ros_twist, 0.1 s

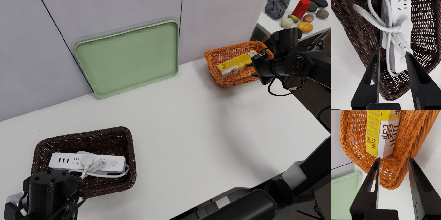R 405 -422 140, 64 -12 -76, -77 -22 -60, 32. L 240 251 157, 59 -2 -81, 72 -45 53, 31. Camera 80 68 666, 47 -20 -86, -39 -92 0

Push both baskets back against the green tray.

right_twist: {linear: {x: -0.008, y: -0.028, z: -0.001}, angular: {x: 0.10, y: 0.11, z: -0.14}}
right_gripper: {position: 0.032}
left_twist: {linear: {x: -0.020, y: -0.006, z: -0.005}, angular: {x: -0.15, y: 0.11, z: 0.02}}
left_gripper: {position: 0.032}
